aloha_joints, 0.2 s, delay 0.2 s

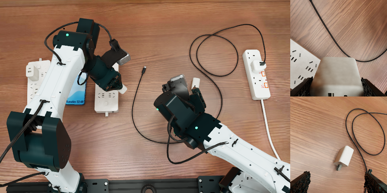R joints 46 75 45 -28 40 12, 291 -109 150, 73 -17 -66, 18 -89 42, 58. L joints -10 108 91 -74 26 37, 333 115 155, -8 -43 -90, -72 -60 35, 47. Camera 47 29 905, 30 -1 -95, -3 -100 0
[-0.173, 1.888, 1.592, -1.288, 0.449, 0.654, 0.53, 0.805, 1.317, 0.792, -0.490, 0.700, 0.216, 0.64]

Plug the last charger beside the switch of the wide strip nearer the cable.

[-0.204, 1.943, 1.619, -1.233, 0.071, 1.271, 0.04, 0.458, 1.464, 0.977, -0.689, 0.280, 0.514, 0.64]
